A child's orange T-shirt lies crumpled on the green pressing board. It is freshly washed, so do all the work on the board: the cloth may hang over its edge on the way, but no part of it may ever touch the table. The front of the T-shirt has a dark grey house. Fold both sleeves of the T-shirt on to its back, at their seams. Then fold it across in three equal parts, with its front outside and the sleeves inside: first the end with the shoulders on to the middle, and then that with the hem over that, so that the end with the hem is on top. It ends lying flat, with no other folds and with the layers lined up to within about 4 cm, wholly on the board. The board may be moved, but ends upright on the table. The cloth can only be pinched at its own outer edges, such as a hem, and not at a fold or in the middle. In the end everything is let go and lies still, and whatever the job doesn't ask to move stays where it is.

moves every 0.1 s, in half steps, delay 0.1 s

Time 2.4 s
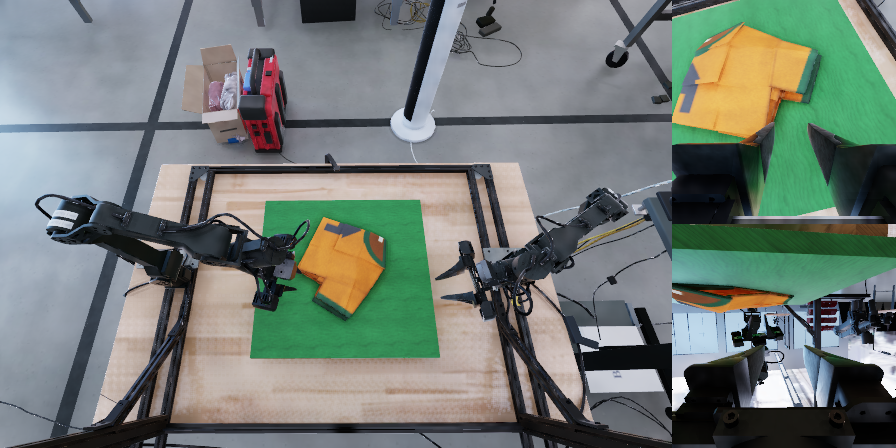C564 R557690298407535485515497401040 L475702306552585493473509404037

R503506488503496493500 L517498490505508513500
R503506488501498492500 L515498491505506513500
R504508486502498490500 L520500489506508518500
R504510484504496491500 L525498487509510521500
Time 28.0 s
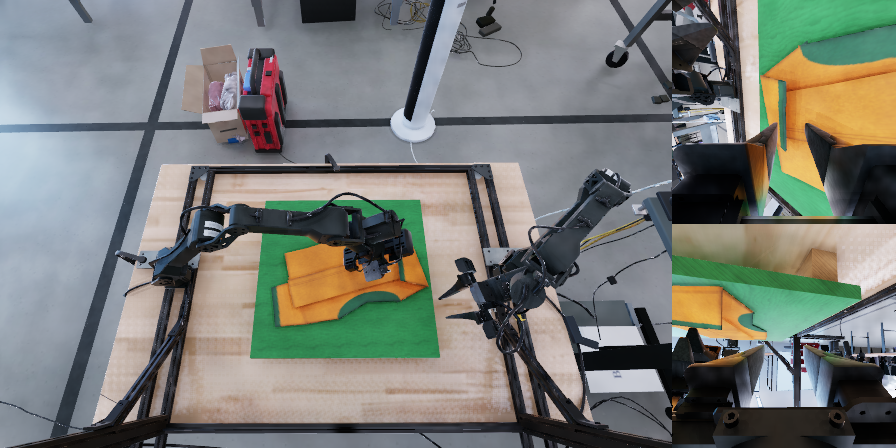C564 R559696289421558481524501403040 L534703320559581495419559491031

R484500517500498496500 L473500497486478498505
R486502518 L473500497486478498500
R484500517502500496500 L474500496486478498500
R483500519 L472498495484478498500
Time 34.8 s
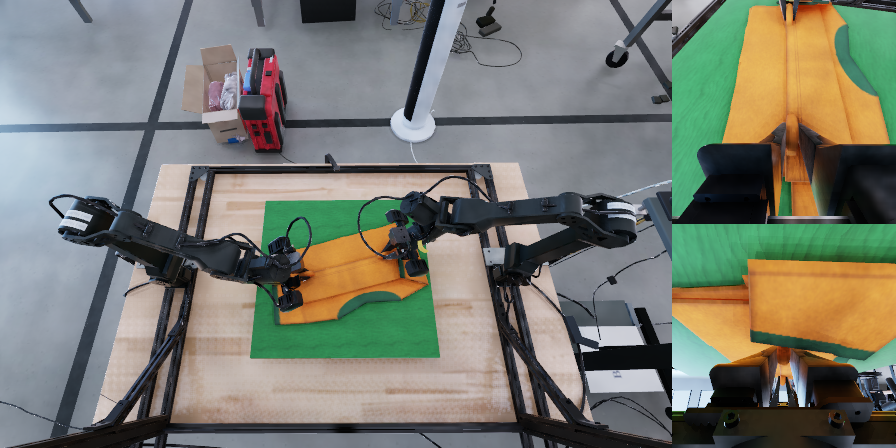C564 R529709325437575482525498403012 L480710313563576517524501403012

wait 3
R502488494502502501490 L500490496502502501490
R502478490 L499478493
R502474486504502500490 L498470488503502499490
R501482492 L500480494
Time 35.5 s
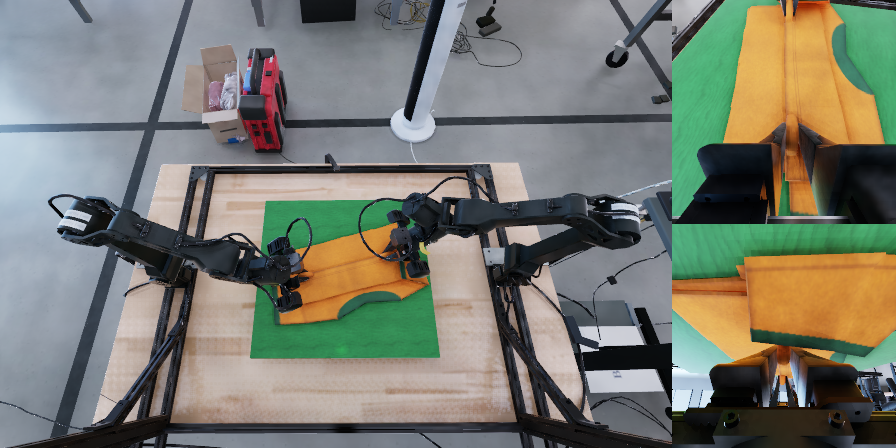C564 R530706324437576484525500403012 L479707312562576517523502403012

R501482492 L500480494503502499490
R500476489502502501490 L499476493
R501472487504502502490 L498468488504502500490
R501470487504504502490 L498468488
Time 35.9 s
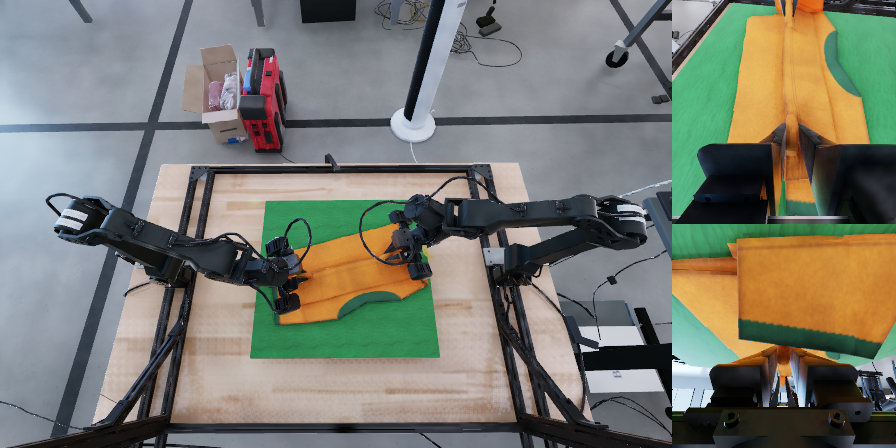C564 R530702322437576487524502403012 L479703310562576517522504402012

R501472487504502502490 L500468489504502500490
R500478489 L500476494
R501478492504502502490 L499474493504502500490
R500474489506504502490 L498472495
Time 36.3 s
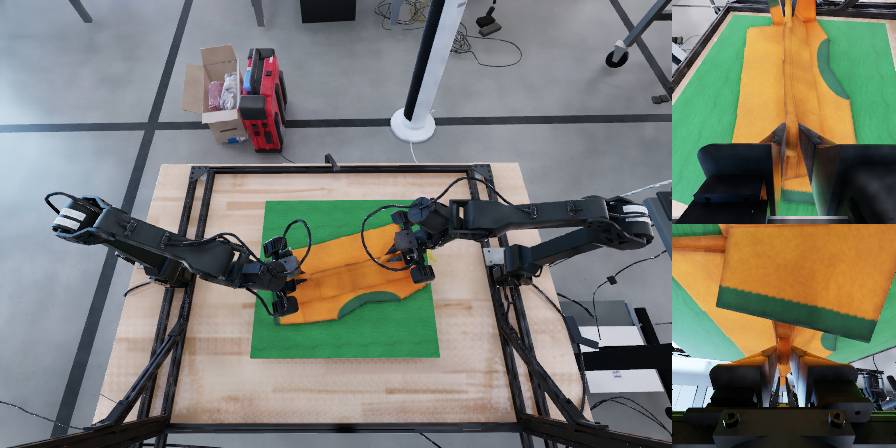C564 R530698320436576488523504403012 L479699309562576518521507402012

R499470487506504502490 L499468491504504500490
R501470487 L499470493504504500490
R502472486504502502490 L497470492504504500490
R500478489 L498476495
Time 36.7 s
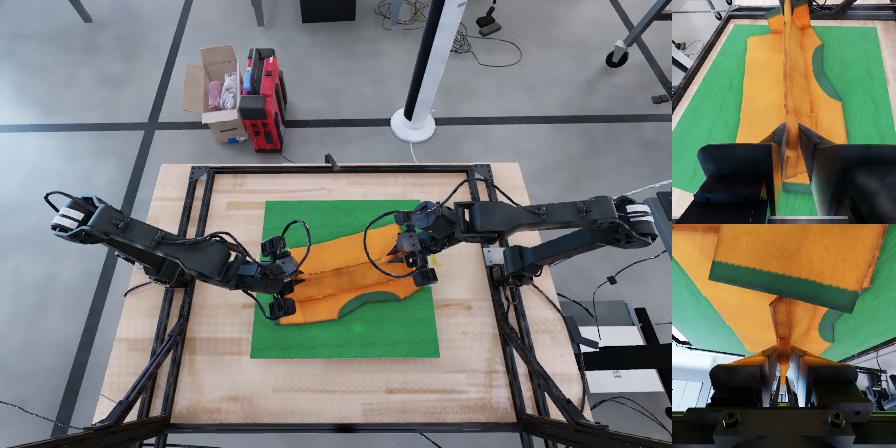C564 R530692317435576492521508402012 L478693307562576519518510402012

R498476490506504500490 L498474495505502498490
R498474490508504501490 L498472495507504499490
R498470488507504503490 L498468495509504499490
R499472491507506503490 L497468497508504501490
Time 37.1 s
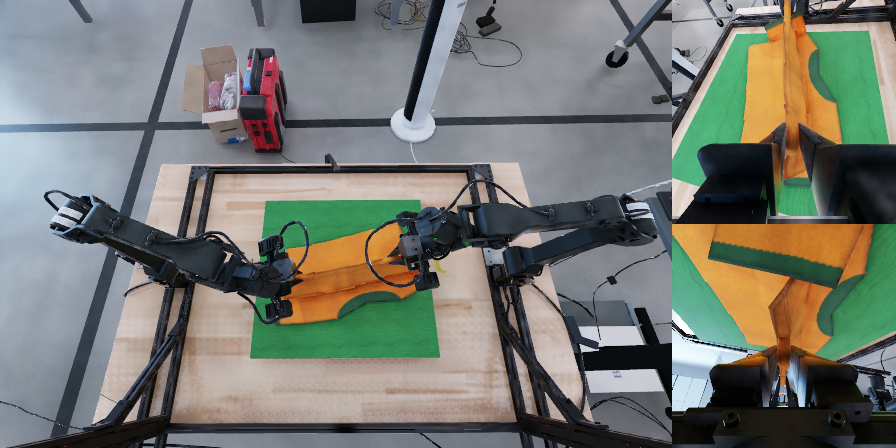C564 R530687315434576498518513403012 L478688306562575521516514402012

R498470490508506501490 L497468497506504500490
R497476492506504500490 L497476497504504500490
R498478490506504500490 L497478497506504500490
R496478488506504500490 L497472497507504499490
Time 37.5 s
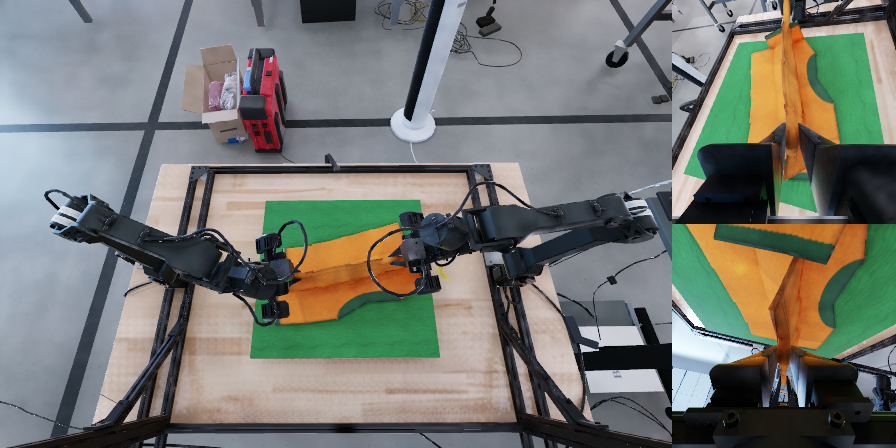C564 R530683313434575503516518403012 L477684305562575522513518403012

R495474485508504501490 L495468496509504499490
R495472487507504503490 L495470496509504499490
R496474488508504501490 L497470497507504499490
R498478490506504500490 L497476497504504500490
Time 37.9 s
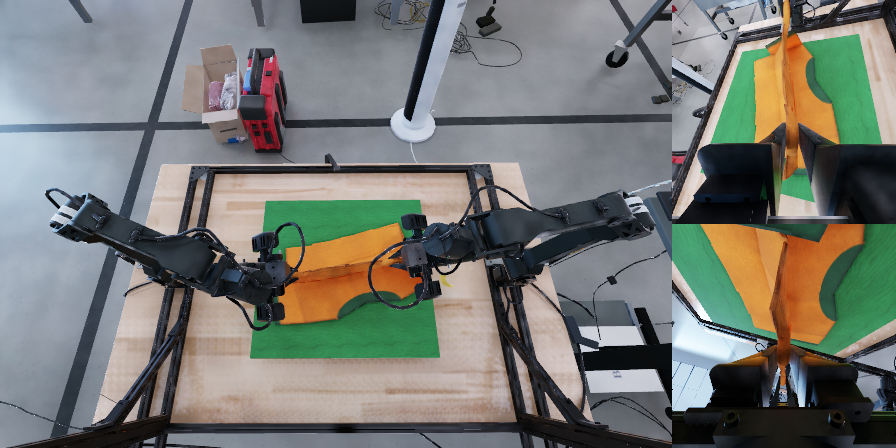C564 R528677310433574509513524404012 L476678304563574525510524403012

R497480486506506500490 L496478494506504500490
R495480481506506500490 L497478492509506499490
R494478478508506501490 L495476491509506499490
R493480480508506501490 L495476491509506499490
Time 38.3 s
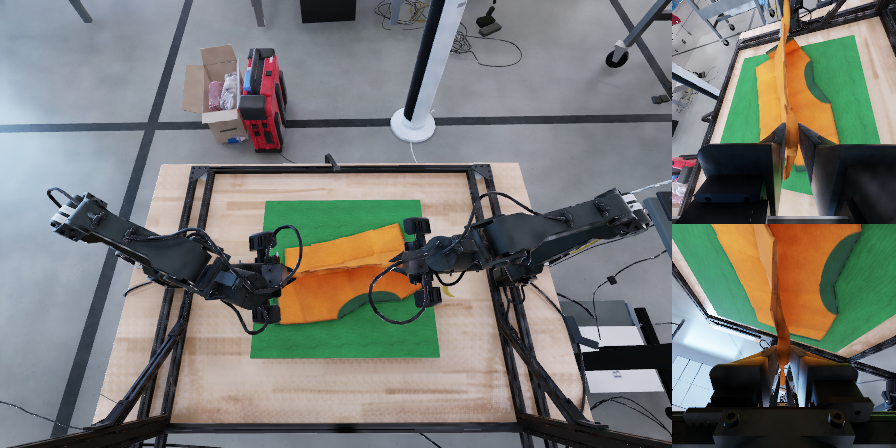C564 R528674308434573515510528405012 L475675303563573526506529404012

R494482482508508501490 L494480493509506499490
R496484479508508501490 L496482490506508500490
R495486476508508501490 L496482490507508499490
R496488474506506500490 L495484487507508499490
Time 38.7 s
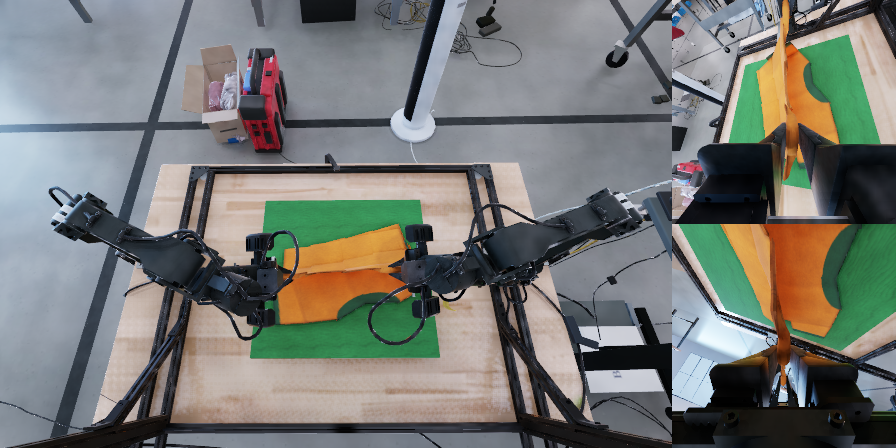C564 R527671304434572522505534406012 L474672301564572527501534406012

R496486474506506500490 L495486487507506499490
R497492481504506500490 L497486492504504500490
R497494481506506500490 L497490492504504500490
R495494476506506500490 L496492490507506499490
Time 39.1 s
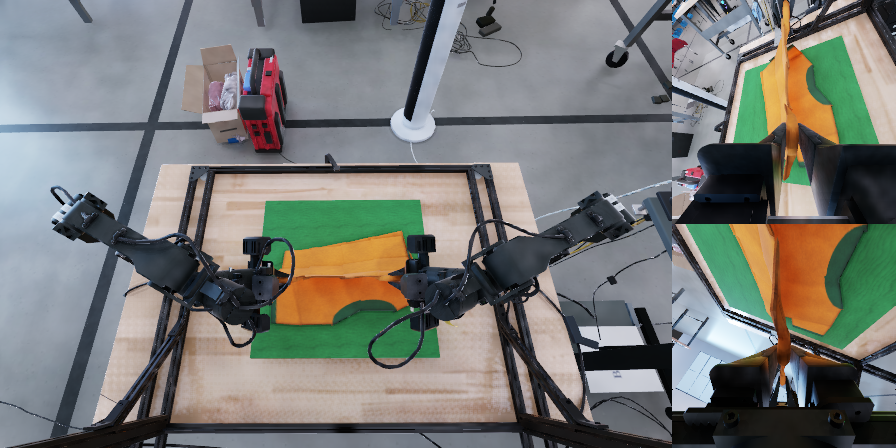C564 R526668299435570529501539408012 L473669299565571527497538408012

R494492472506508500490 L495490485507508499490
R496492474506508500490 L496490488507508499490
R497494481506506500490 L498492490504504500490
R496496483 L498494490503504499490
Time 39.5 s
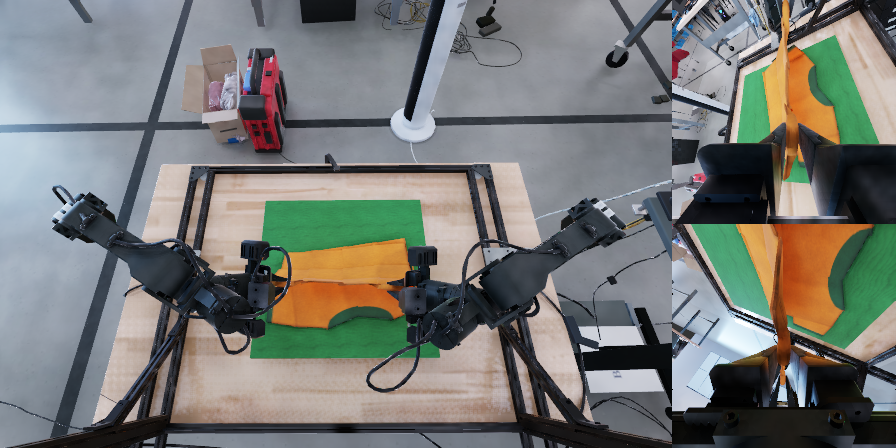C564 R525667293436569535497543410012 L472668296567569527492543410012

R496498483502504501490 L498496488
R497498481 L498496488501504498490
R499498482502504501490 L498494488
R498498484 L498496490503504499490
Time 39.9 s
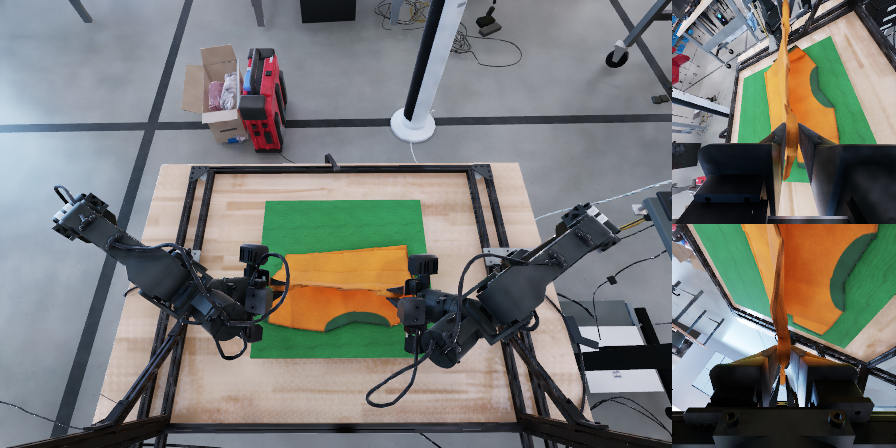C564 R524667290437568537495544411012 L472668294567569526490544411012

R499498487 L499496491
R498498490 L500496494
R499498491500504500490 L499496493
R498498490 L499496493501502498490
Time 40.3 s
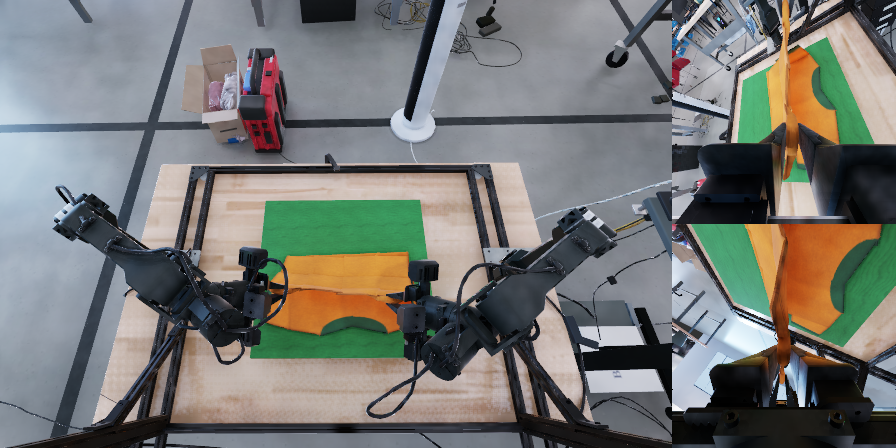C564 R524667288437568538494545411012 L472668293568569526489545411012

R500500489 L499496493
R498500488502500501490 L500498496
R498500490 L500496494500502500490
R499498491502502501490 L499496493
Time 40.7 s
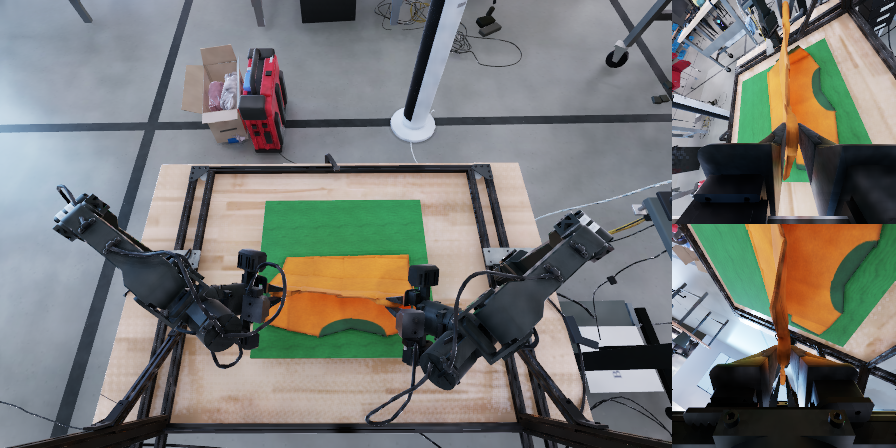C564 R523667286438567540493546411012 L471668291568568526488545412012

R499498491 L499496493501504498490
R498500490500504500490 L499496493
R498500490 L499498493
R499498491 L499496493
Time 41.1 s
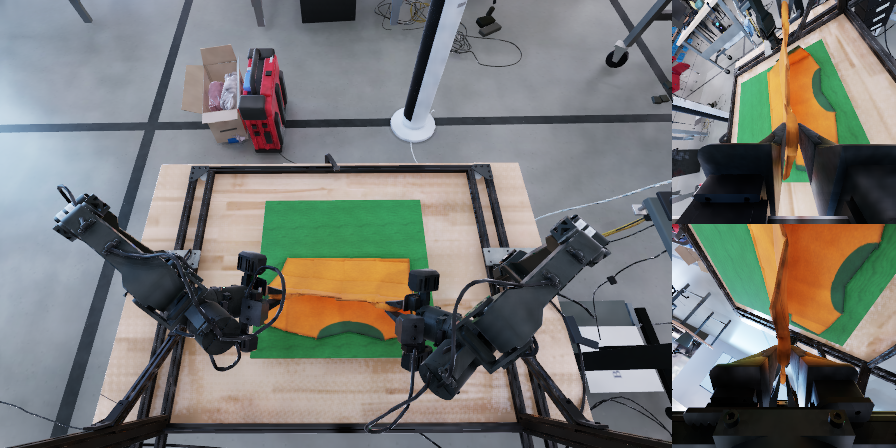C564 R523667284438567541491546412012 L471668290569568525487546412012

R499498491500502500490 L499496493500502500490
R500498494 L501496498
hold
hold
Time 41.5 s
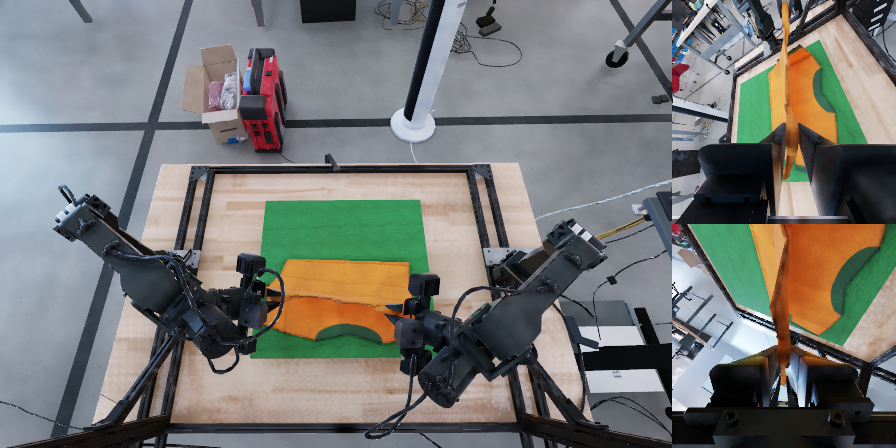C564 R523667283439567542490546412012 L471668289569568525486546412012

hold
hold
hold
hold
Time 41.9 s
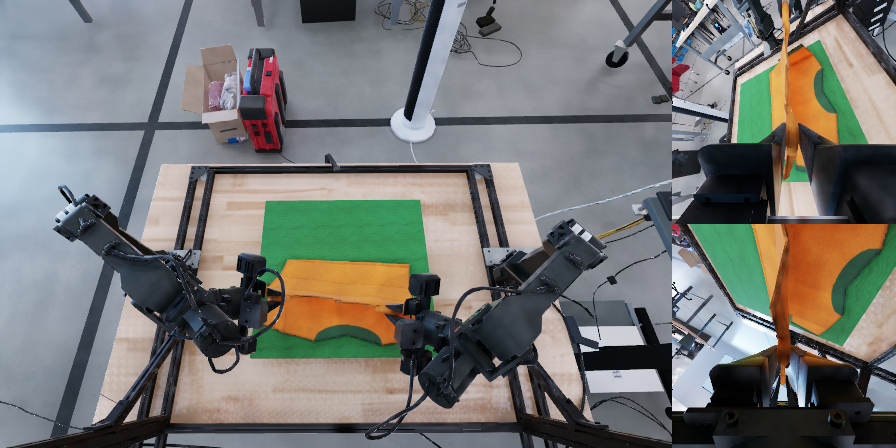C564 R523667283439567542490546412012 L471668289569568525486546412012

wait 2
R499500493500498500490 L500500489
R502500486 L502500479501498498490
R504500480500496500490 L503500471500496500490
R505500478500494500490 L503502471498494499490
R505500478 L503500471497494501490
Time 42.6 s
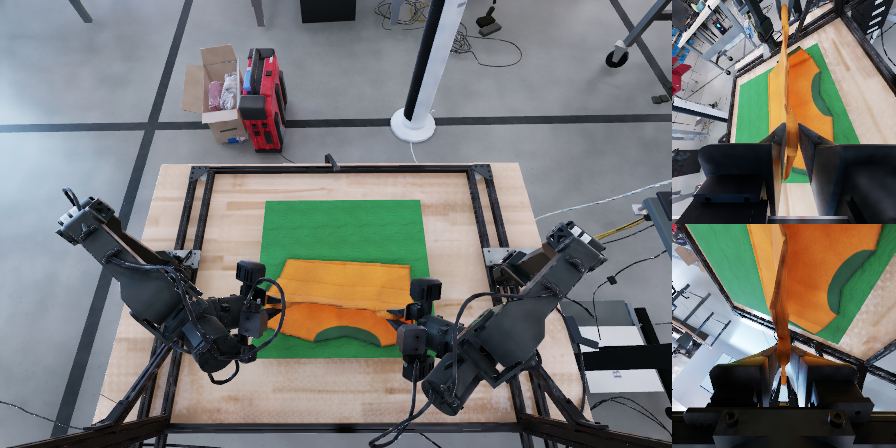C564 R524667280438567541492546412012 L472667284569568526488546412012

R505498498496496500490 L505498493496496500490
R506496518492496499490 L505496515493498501490
R506492528489498500490 L504496526490498502490
R506492528489498500490 L503496525488498502490
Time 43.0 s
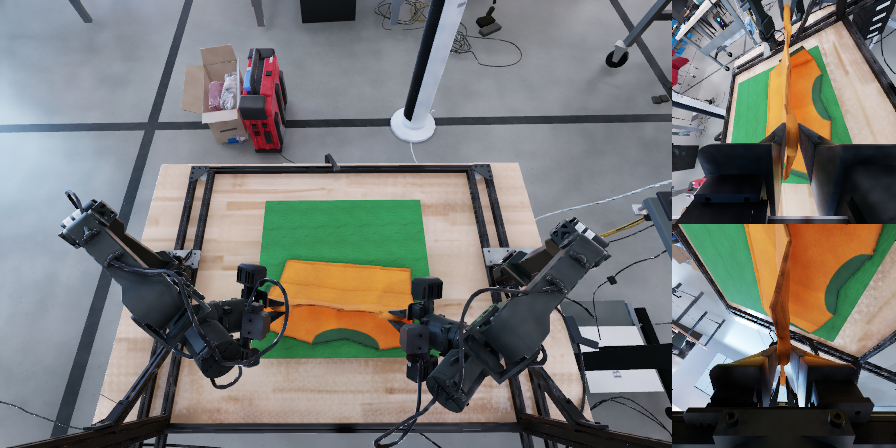C564 R524666281437568537494543410012 L472667285568569525490542410012

R506494528488498502490 L503494525488498502490
R506492528488498502490 L504494526491498501490
R504494517493498501490 L504498517
R504494517496498500490 L502498516494500500490
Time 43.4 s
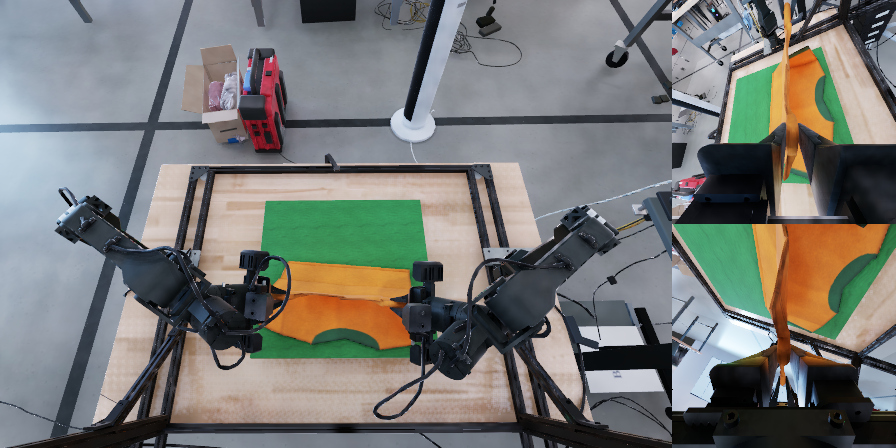C564 R525665286436571531494536407012 L473665290567571521492536407012

R504496521496498500490 L503496519493500501490
R504494528493498501490 L503494525493500501490
R503494529491498501490 L503494525493500501490
R503494529492498499490 L502496527493498501490
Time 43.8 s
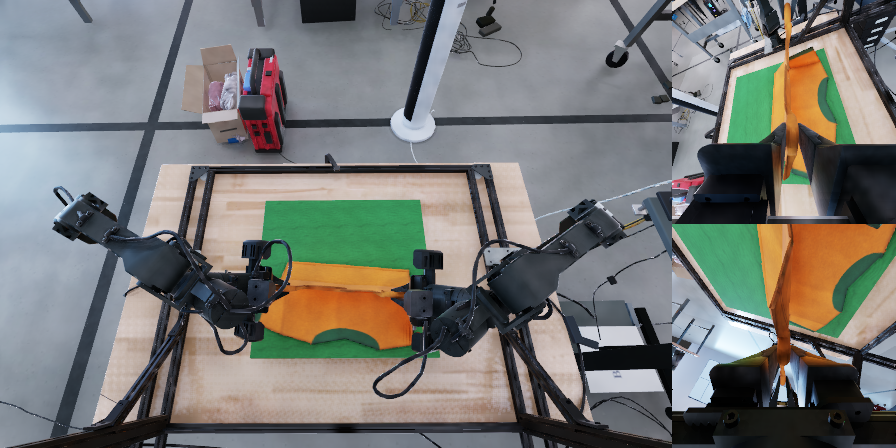C564 R526663291436572527495531405012 L474664294567572517492530405012

R504494528494498500490 L504496526493498501490
R504494528493500501490 L504496526493498501490
R504496528493498501490 L502496527493500501490
R505496530494498500490 L501496529493500501490
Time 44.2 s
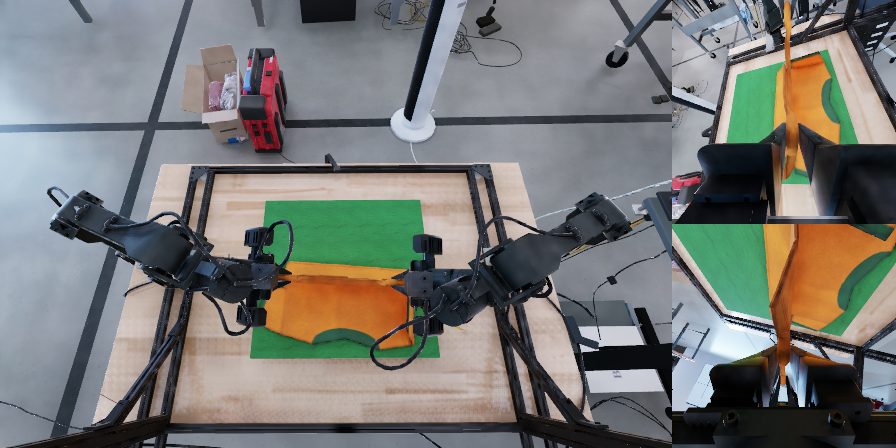C564 R527662297436573523495526403012 L475663300566574515493525404012

R506494528494498500490 L502496527494500500490
R504494528494500500490 L504496528494498500490
R504494528493500501490 L504496528493500501490
R504496528493498501490 L502496527493500501490
